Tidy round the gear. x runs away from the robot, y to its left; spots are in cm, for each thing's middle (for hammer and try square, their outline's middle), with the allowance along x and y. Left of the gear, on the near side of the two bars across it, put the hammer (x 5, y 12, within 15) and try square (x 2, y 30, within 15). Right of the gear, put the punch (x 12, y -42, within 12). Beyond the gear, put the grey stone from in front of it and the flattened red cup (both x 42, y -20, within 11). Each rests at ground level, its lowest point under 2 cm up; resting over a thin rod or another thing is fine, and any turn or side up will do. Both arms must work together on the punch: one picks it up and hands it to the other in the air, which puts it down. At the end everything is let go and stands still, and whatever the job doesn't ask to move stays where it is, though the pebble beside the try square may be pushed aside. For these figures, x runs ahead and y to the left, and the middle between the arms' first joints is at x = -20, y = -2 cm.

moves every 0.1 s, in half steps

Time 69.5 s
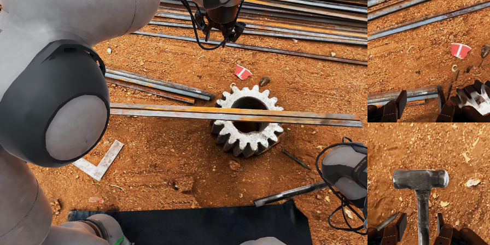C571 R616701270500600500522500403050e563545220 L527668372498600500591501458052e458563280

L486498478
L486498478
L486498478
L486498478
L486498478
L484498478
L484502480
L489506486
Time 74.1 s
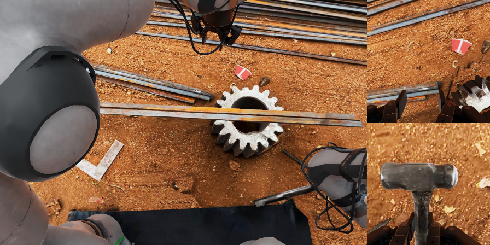C571 R614713269500600499525499403022e573549232 L524667368499600500591501459052e456561277

R503430504 L505502503
R505418507 L505502503
R506414511505502495490 L505502505
R506418511505502495490 L505502505
R503426508505502495490 L505502503
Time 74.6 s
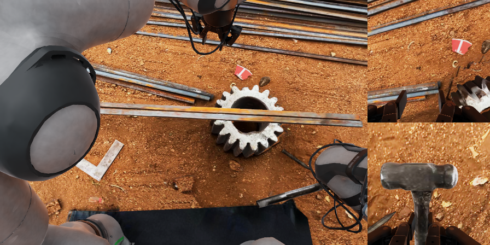C571 R614707270498600498526499403022e568547226 L524667369499600500591501459052e456561277

R503440506503502495490 L505502503
R501452504503502495490 L505502503
R500460502503502493490 L505500503
R500464502503502493490 L505500503
R502466502503504495490 L505500503
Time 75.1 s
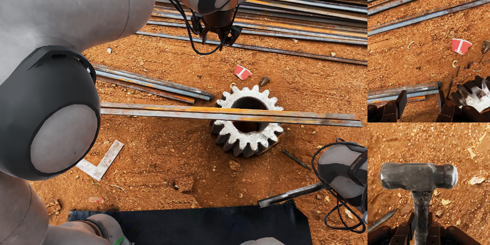C571 R614704270498600498526499404022e565546223 L524667369499600500591500459052e456561277

R503466504503504495490 L505500503
R505464505503504495490 L505500503
R503464506503504495490 L505500503
R503464506503504495490 L504500501
R505464505505504493490
R505464505505504493490
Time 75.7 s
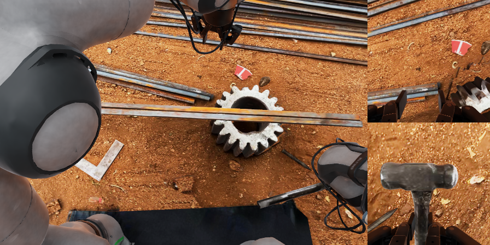C571 R613704269498600498526499404022e565546223 L525667369500600500591500459052e456561278

R505464505505504493490
R505464505505504493490
R505464507505504493490
R505466507505502495490
R505468507503502495490
R508472509
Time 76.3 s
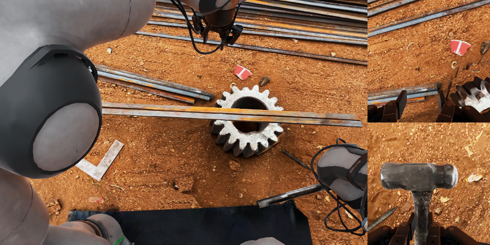C571 R613703269499600498525499403022e563545221 L525667369500600500591500459052e457561278

R508476509
R510476510
R510478508
R510478510
R500462512
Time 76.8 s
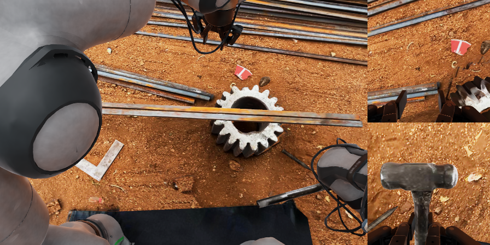C571 R613703269499600498525499403022e562545220 L525667369500600500591500459052e457561278

R492446514
R479418518
R468396524505500495490
R450370529507500493490
R436354531507500493490
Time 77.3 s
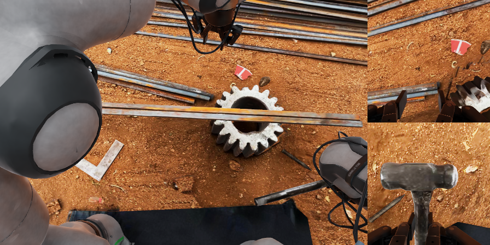C571 R608692270498600496525497403022e552545210 L525667369500600500591500459052e457561278

R416350533507500493490
R401352536509502494490
R383372539511502494490
R373390539511502496490e420566354
R361418541510502496490e450560375
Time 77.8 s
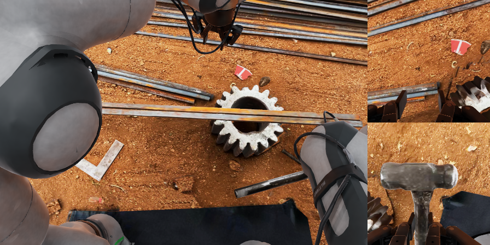C571 R588672275500600496525496403022e534551186 L525667369500600500591500459052e457561278

R355438544510502498490
R349456545508502499490
R348468547508502499490
R347474545506502499490
R345478543506500501490
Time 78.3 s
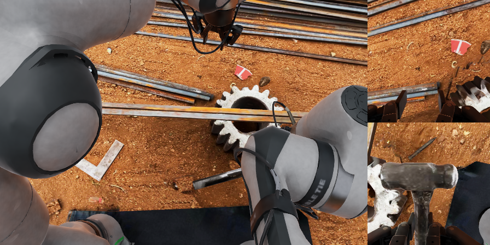C571 R561669280502600497525497403022e533557173 L525667369500600500591500459052e457561278

R343480542507500503490
R339478542507502503490
R335478543507502503490
R329478546507500505490
R323488547505500505490
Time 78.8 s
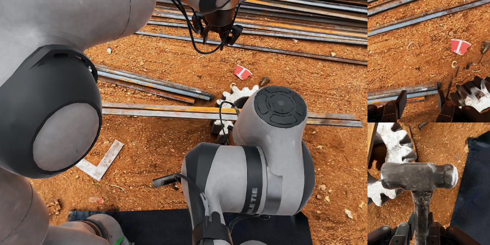C571 R535670281504600498525497403022e536557172 L525667369500600500591500459052e457561278

R320498548503500508490
R325524545503502508490
R329546544502502510490e485450622
R357580539500502512490
R382606535498502513490
